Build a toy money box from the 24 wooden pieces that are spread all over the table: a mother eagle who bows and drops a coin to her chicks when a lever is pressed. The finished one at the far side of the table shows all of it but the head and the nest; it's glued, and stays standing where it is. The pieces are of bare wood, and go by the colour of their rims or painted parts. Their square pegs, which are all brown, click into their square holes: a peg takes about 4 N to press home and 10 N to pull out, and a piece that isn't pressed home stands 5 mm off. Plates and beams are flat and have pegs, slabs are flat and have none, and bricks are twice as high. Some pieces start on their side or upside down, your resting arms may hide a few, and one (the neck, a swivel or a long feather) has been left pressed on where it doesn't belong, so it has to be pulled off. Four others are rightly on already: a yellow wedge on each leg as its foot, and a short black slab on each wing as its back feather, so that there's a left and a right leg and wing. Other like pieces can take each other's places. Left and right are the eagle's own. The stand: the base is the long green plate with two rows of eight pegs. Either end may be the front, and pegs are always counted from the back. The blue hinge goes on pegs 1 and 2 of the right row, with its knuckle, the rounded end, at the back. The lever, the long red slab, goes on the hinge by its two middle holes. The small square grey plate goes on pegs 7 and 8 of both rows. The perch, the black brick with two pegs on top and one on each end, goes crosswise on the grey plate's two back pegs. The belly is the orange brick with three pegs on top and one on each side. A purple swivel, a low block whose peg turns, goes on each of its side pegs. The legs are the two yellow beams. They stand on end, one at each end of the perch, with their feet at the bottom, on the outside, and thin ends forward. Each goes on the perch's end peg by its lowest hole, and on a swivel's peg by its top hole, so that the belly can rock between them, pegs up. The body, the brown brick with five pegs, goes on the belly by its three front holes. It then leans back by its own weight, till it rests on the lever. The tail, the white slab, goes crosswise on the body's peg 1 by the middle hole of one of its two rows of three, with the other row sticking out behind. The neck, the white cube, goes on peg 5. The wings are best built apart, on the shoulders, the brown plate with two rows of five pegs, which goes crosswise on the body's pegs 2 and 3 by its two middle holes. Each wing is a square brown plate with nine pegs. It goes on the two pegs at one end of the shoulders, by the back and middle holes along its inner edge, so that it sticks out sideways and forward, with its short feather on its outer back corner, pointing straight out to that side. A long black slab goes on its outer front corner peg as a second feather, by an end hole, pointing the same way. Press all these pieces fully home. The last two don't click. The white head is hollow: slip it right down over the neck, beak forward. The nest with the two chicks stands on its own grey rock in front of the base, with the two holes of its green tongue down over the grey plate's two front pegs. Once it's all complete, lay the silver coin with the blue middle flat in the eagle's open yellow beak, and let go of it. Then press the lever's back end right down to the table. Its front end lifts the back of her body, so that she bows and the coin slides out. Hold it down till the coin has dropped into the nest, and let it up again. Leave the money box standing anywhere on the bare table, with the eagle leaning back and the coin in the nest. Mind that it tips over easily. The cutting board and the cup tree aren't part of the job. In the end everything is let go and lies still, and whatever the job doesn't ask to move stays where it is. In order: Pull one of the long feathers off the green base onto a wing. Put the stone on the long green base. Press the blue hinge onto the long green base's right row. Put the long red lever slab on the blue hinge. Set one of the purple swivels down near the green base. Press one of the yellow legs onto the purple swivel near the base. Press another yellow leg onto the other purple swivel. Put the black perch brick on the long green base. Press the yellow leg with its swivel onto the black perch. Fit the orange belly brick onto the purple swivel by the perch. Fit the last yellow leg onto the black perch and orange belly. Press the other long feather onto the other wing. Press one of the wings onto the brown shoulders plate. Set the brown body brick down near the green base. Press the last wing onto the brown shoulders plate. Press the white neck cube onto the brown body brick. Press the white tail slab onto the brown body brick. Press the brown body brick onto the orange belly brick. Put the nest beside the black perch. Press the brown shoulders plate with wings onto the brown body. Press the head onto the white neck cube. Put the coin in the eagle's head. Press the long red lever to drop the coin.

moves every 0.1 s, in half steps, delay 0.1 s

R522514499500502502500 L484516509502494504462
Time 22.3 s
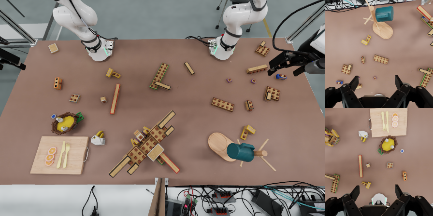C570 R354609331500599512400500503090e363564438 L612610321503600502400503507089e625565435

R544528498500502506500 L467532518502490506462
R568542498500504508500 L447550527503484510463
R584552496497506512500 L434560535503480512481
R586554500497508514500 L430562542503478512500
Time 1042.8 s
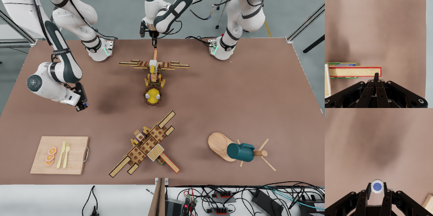C570 R369707331501599512542510410035e368570421 L484710458500600500506500600000e582578439

R569474520498478498490
R571474520498476498490
R573472520498476498490
R583470520498472498490
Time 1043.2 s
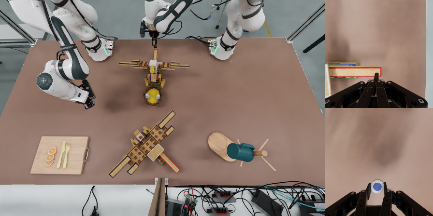C570 R381705334501599513551511414035e370569423 L484710458500600500506500600000e582578439

R567474516496476498490
R571472514496476496490
R573472514498474496490
R581470516498472496490
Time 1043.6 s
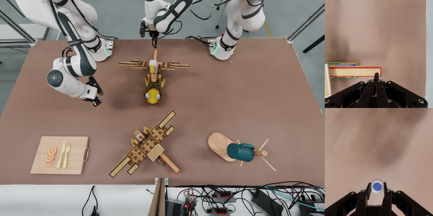C570 R393703337501599514559511420035e372569424 L484710458500600500506500600000e582578439

R570470510498476496490
R576468506498476496490
R580468504498474494490
R590468505500472494490
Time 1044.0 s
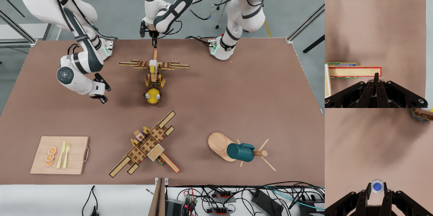C570 R404701340500599516567512427035e374568426 L484710458500600500506500600000e582578439

R576472502498478494490
R580472504500478494490
R584474502500476492490
R594474505500474492490
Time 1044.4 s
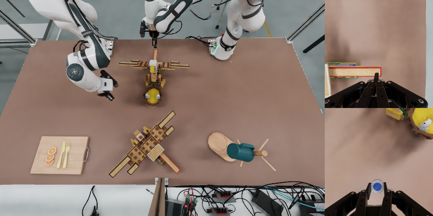C570 R415698343499599517575512435035e376568427 L484710458500600500506500600000e582578439

R582478500500478492490
R588480501501478490490
R592482501503476490490
R602482501505474490490
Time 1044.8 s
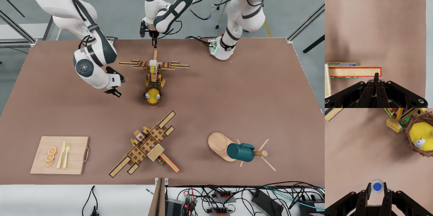C570 R424694345499599517581511442035e378568427 L484710458500600500506500600000e582578439

R592488497505478490490
R598490497505478488490
R600490497505478488490
R610488500505476488490
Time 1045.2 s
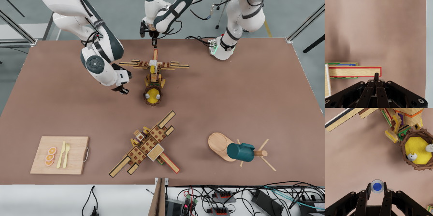C570 R436691348498598518587511452035e381569427 L484710458500600500506500600000e582578439

R596490499505480488490
R600488499507478486490
R602488501507478486490
R612486504507476486490
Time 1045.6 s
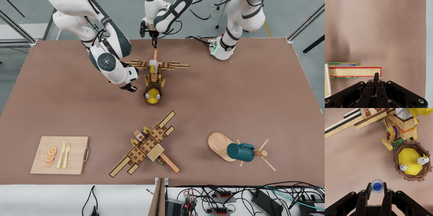C570 R446689350498598519591510460035e384571425 L484710458500600500506500600000e582578439

R600488501507480486490
R604488505507478486490
R606488507507478486490
R614484512507476486490
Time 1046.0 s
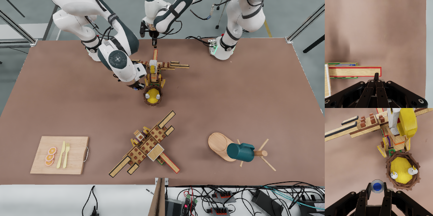C570 R458687352498598520595508470035e387573423 L484710458500600500506500600000e582578439

R598488509507480486490
R595488515507480486490e522528465
R587490517507480486490e520526469
R581490518507480488490
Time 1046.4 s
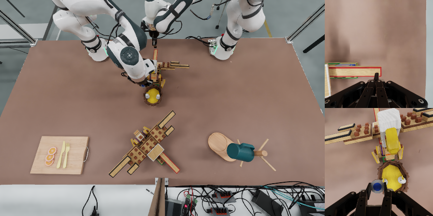C570 R471685357498598522598506481035e391575421 L484710458500600500506500600000e582578439

R571490512505482488490
R556492503505486490490
R546496502502488492490
R538498506502490492490
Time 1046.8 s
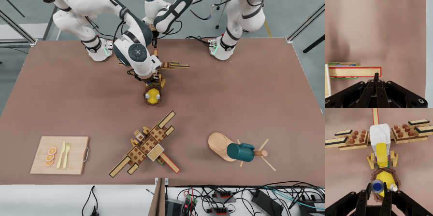C570 R478684361499597524599504487035e393577419 L484710458500600500506500600000e582578439

R534498508502490492490
R532498510502492492490
R530498510502492492490
R530498510502492492490
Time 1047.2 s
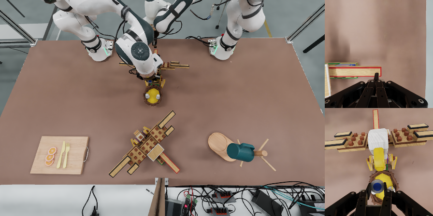C570 R481683363499597525599503490035e394577419 L484710458500600500506500600000e582578439

R529498512502492492490
R526498507502494492490
R522498503502494492490
R520498499500496492490
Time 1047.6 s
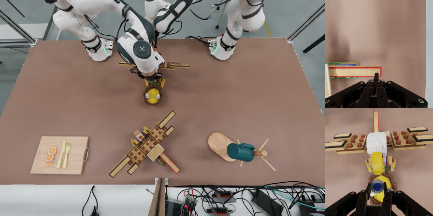C570 R482683365499597525600503492035e394577420 L484710458500600500506500600000e582578439

R518498497500496494490
R518498497500496494490
R518498497500496494490
R518498497500498494490
R516498495500498494490
R512500493
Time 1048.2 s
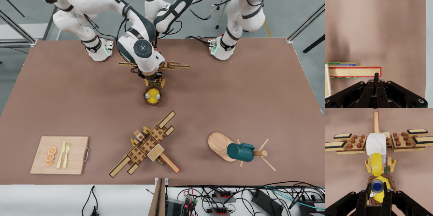C570 R483683365499597525600502494035e394577420 L484710458500600500506500600000e582578439

R510502495
R506502496
R504502498
hold
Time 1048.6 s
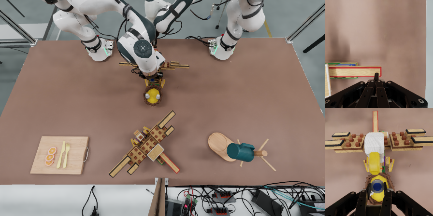C570 R484683365501597524600501494035e394577419 L484710458500600500506500600000e582578439

hold
hold
hold
hold
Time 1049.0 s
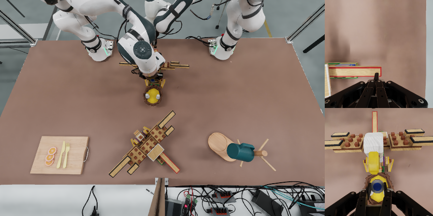C570 R485683364501597525600500494035e394578419 L484710458500600500506500600000e582578439

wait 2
R496496508
R493492514498502500490
R491490516
R489488517494502500490
R487486521494502502490
R485484525494502502490
